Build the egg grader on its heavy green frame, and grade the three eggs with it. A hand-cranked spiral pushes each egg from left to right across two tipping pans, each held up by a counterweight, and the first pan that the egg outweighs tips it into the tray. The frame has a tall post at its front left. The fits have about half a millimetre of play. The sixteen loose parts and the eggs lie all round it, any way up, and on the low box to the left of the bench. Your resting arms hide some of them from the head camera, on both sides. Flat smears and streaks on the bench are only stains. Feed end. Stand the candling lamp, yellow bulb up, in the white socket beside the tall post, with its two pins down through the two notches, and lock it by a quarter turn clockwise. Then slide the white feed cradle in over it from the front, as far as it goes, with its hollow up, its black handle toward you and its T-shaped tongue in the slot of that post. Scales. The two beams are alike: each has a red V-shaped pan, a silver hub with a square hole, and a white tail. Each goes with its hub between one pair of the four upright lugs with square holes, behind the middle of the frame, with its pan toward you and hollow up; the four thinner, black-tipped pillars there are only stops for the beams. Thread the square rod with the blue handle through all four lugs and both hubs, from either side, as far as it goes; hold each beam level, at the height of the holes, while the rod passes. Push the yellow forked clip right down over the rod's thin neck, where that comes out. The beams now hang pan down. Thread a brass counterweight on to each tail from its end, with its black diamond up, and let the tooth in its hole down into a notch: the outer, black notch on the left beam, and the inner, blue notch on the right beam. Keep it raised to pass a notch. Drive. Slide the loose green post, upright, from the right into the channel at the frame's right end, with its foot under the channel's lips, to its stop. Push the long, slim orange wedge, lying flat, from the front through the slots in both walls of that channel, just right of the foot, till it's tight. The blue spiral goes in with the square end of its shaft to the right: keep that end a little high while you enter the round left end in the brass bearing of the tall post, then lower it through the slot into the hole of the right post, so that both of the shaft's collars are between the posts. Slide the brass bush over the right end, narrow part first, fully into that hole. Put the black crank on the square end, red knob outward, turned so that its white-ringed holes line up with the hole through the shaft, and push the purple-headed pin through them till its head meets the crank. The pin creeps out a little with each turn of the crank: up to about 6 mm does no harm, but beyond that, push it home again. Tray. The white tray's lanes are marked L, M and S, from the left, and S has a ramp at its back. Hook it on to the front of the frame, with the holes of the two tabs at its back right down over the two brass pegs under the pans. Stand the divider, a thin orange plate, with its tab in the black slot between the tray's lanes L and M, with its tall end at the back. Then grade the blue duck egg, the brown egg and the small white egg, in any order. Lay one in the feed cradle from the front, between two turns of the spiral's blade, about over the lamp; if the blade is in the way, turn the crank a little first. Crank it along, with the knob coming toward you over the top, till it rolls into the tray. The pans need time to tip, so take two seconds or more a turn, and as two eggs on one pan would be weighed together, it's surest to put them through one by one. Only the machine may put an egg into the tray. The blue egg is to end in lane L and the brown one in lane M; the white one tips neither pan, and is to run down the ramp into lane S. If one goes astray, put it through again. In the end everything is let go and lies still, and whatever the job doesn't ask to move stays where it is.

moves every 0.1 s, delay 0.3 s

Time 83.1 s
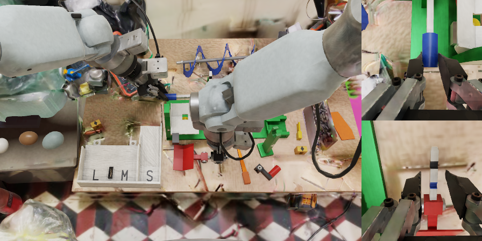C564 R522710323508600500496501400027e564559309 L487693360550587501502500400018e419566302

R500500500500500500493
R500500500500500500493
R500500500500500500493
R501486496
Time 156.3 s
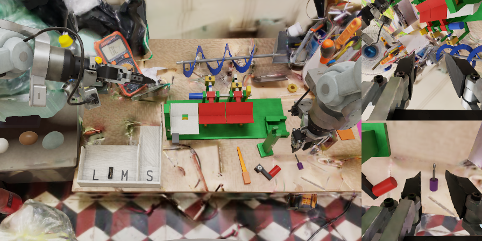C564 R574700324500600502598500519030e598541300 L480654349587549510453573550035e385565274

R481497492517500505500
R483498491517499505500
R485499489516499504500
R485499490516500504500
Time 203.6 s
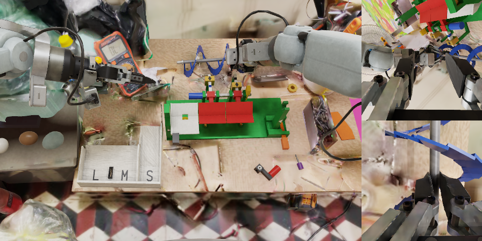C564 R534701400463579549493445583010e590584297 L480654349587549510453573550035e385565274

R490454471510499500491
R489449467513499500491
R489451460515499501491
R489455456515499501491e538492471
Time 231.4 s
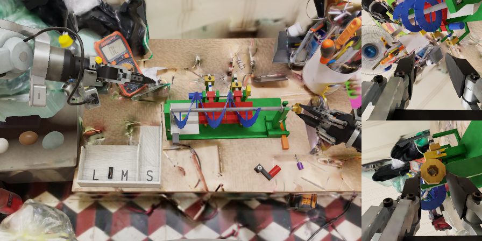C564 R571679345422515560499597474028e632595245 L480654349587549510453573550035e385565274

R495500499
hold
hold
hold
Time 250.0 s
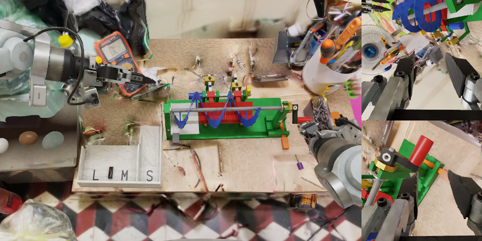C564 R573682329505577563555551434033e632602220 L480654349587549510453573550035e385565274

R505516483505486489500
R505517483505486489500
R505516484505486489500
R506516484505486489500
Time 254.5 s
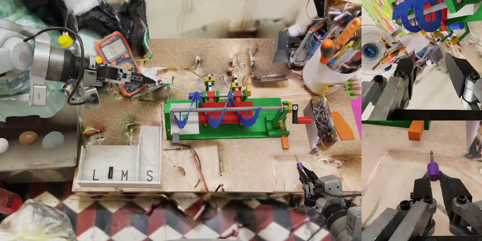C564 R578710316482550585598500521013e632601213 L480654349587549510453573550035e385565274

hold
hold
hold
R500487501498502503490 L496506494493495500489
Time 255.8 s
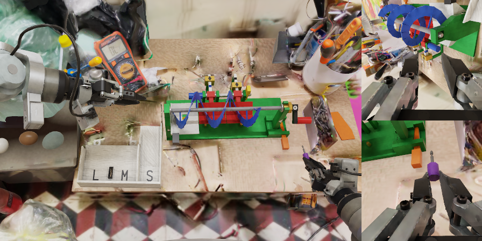C564 R578696318482561577596527500013e639589213 L474664341582556514443582508026e380565267

R495477506491509514490 L492514482484488501500
R496476507491509513490 L492514481484489501500
R496476507491509513490 L491515481484489502500
R497476508492509513490 L491515482484489502500e499494499
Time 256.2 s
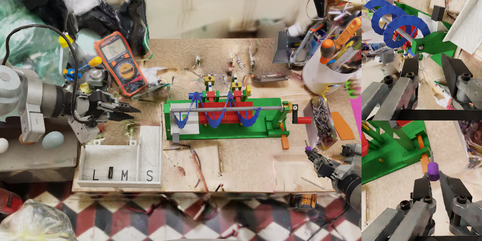C564 R577687320479569570586547480012e642581215 L469670334577562515443578475026e379563265

R496477508492509514490 L491515482484489501500e499495500
R497477508491509514490 L491515483484489502500
R497478509491509513490 L491515483484488502500
R498479509491509513490 L491514483484488502500
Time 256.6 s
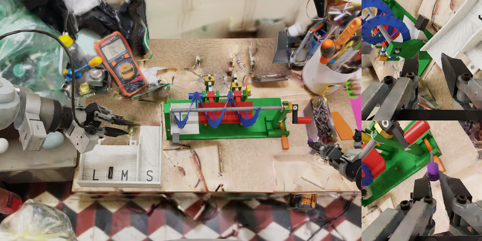C564 R575679322474573563571559461012e644575216 L465676327574566512448568448026e378562263

R497481510491509513490 L490515483484489502500
R498482511492510513490e500501499 L491515483484489501500
R497486513492510513490 L490515484484488502500
R495491513491510513490 L489517483484488502500
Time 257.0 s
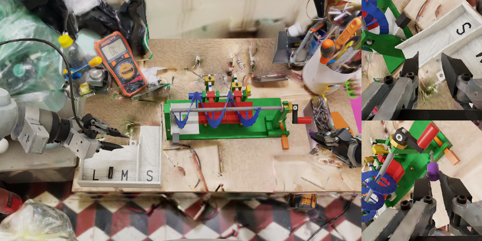C564 R574671324467576556552564443012e645572217 L462682320570571508457552426026e377561263

R495495517490510513490 L490516483484488502500
R494496521491510514490 L488517483484488502500
R494498522491510514490e484543500 L489516483484489502500
R495499519492509513490e481545499 L489516484485490502500
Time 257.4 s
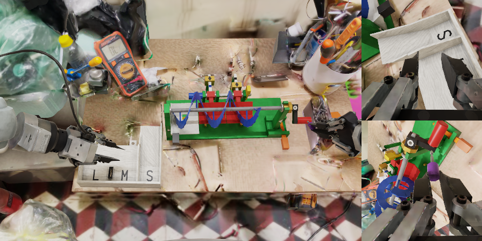C564 R572668329460577550531563428012e643577218 L458688314568573504471532410026e378562263

R497497515496506509490 L493511490491493501500e499507497
R499500510496505507490 L493509492493494501500e499506496
R497499509495506507490e481533498 L494507493492494501500
R497499509495506507490e476538496 L494507494492494501500
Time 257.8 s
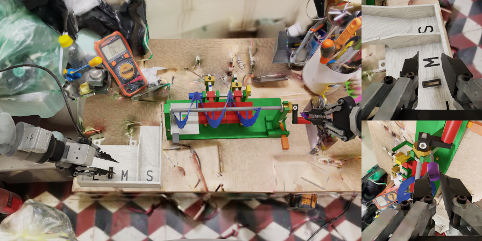C564 R570667335453575547512558419012e638592218 L455693308566575499483513402026e378563263

R498499508497505506490 L496506495494496501500
R501500504498502503490 L496507494495497501500
Re486518496 L496506494495496501500
R499499501e482523494 L495506493494496501500
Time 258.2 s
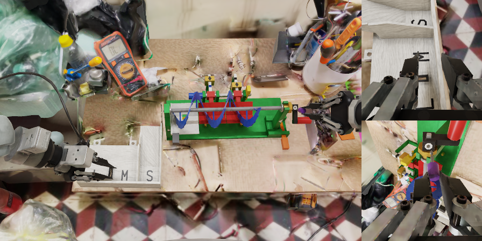C564 R569667338449573545501553415012e631602217 L453695306566575497491503400026e378565263

R497499501 L495506494494496501500
R500499501 L495506496496497501500
Re489512496 L497504497
Re489512496 L499502498
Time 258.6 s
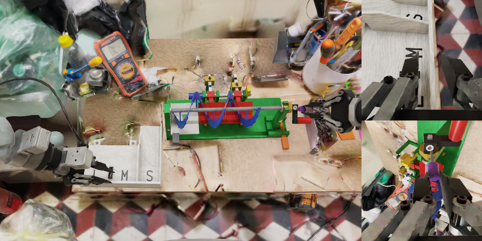C564 R569667339449573545501552415012e627607217 L452697304565575495496497400026e378566263

R498499500
hold
hold
hold
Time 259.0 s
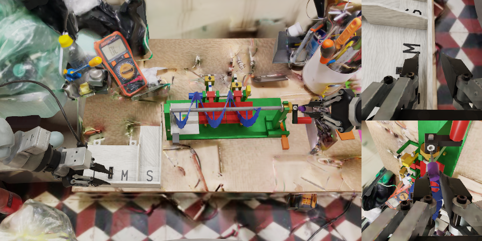C564 R569667339449573545501553415012e624611216 L451698303565576494498494400026e378566263

hold
R499502501
R498504502
R499504502e481519499
R499502502e476523498
R499499504
R501501503
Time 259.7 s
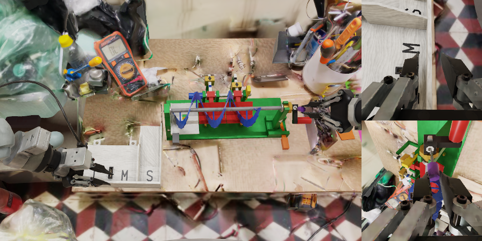C564 R569669339449574544502552415013e622612216 L451698303565576494498494400026e378566263

R501502502e484514500
R500501502e479517500
R499501503
R500501504
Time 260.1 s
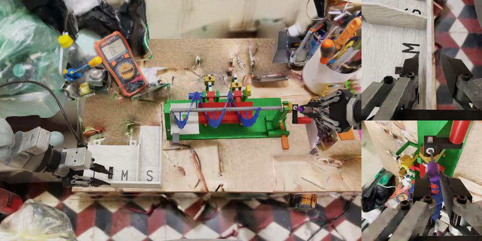C564 R569669339449574544502552415013e617618216 L451698303565576494498494400025e379566263

R500502503e488508502
R500502503e486510502
R499502503
R500503503
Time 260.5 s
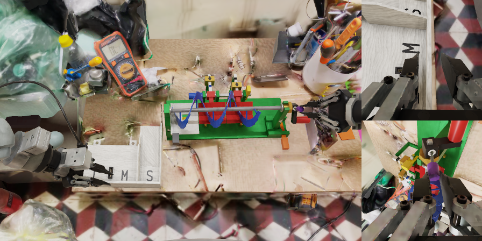C564 R569670340449574544501552415013e612622216 L451698303565576494498494400025e379566263

R500503502
R500503502
R500504502e491506502
R499505503e490507502
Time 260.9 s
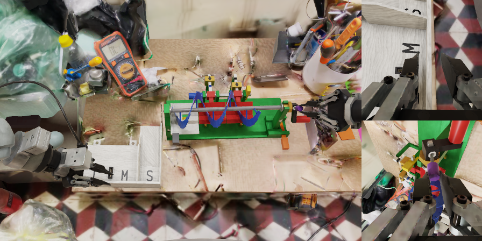C564 R569671341449573545501553415013e608624217 L451698303565576494498494400025e379566263

R499505503
R499505502
R499505502
R499505503
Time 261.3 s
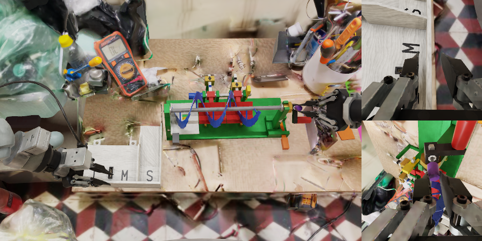C564 R569672342449573545501553415013e606625218 L451698303565576494498494400025e379566263

R499505503
R499505502
R499503501
R499502501
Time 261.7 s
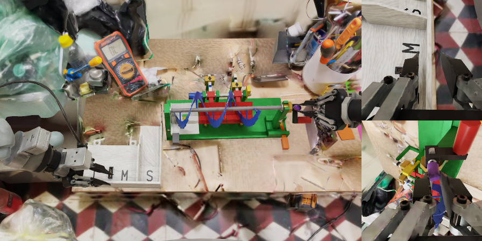C564 R569674343449573545501553415013e606626219 L451698303565576494498494400025e379566263

hold
R499500500
Re495503499
Re495503499
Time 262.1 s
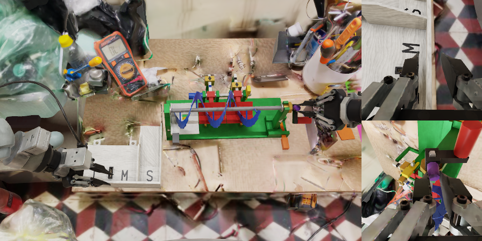C564 R569674343449573545501553415013e605626219 L451698303565576494498494400025e379566263

hold
hold
hold
R499500500500500501514
R499500500500500501510
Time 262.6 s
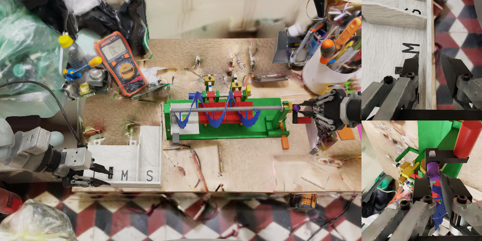C564 R569674343449573545501552415013e605627219 L451698303565576494498494400025e379566263

R499500500500501500508
hold
hold
hold
hold
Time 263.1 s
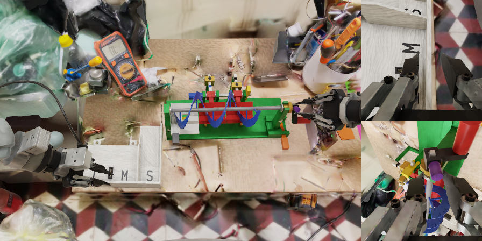C564 R568674343449573545500552415021e604627219 L451698303565576494498494400025e379566263

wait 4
L505507499
L509512498
L508510498
L505508500
L505508501
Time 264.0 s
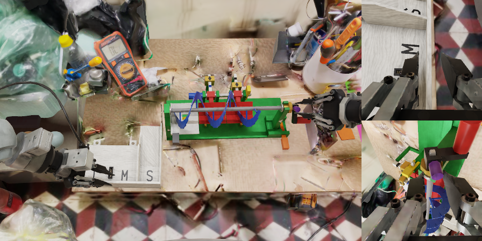C564 R568674343449573545500553415021e604627219 L454700302565576494498494400025e379567264

L505508501
L503506501
L502505502
L503505502
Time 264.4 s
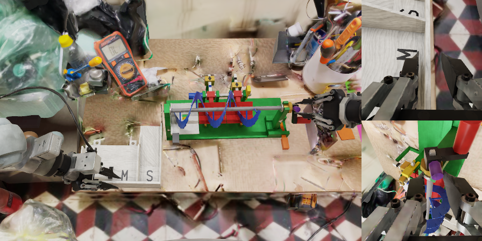C564 R568674343449573545500553415021e604627219 L456703302565576493497494400025e381570267

L504506502
L504506501
L502503502500499501474
L500501502500499501474
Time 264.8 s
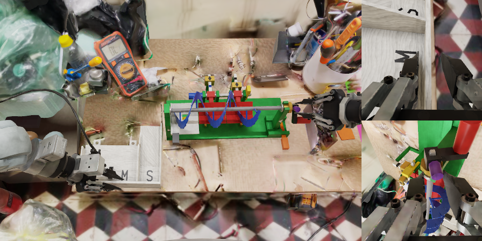C564 R568674343449573545500553415021e604627219 L458706302565576493498494400025e382571268

L501499502500500500483
L501499502501500499495
L501499502501500499495
L500499502500500500495
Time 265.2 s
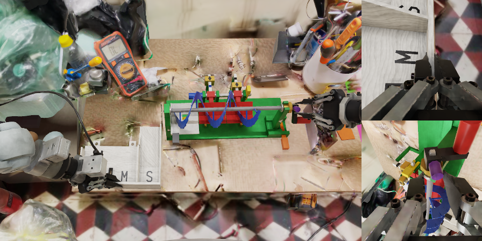C564 R568674343449573545500553415021e604627219 L458707302564576494498493400006e383572268

L500499503
L500499502
L500499502
L500499502
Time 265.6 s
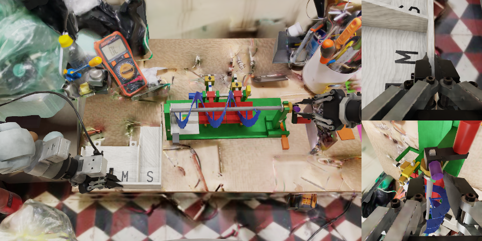C564 R568674343449573545500553415021e604627219 L458707301565576493498493400006e383572268

L500499503
L500499503
L500499502
L500499502
L500499502
L500499502
L500499502
L500499502
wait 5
R509490493 L499486501
R517480487500501501500 L499473501
R522488490498506502540 L499464500
R520501494496511503540 L498463498
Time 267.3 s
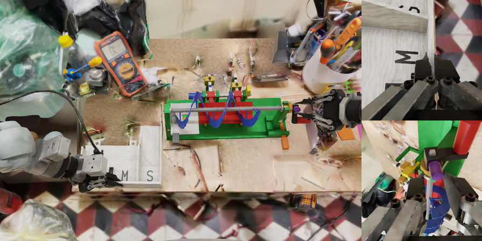C564 R569673342449573545500552415021e605626218 L457705302564576493498493400006e382570267

R517508495495512504532 L496465499
R514508497496511504513 L497464499
R514509499497511504500 L498463498e487487473
R514511498496512504500 L498462499e488489472
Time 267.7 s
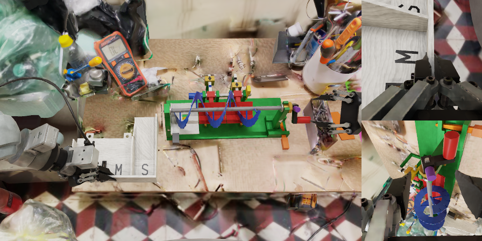C564 R578671339452574548487548413059e605626213 L455691303564577494499493400006e376563260

R510508498497508502500e487507497 L501475500
R512506499497509503500e486507498 L510484487
R515507499496513504500 L516486473501501500495
R516507498496512504500 L517486473
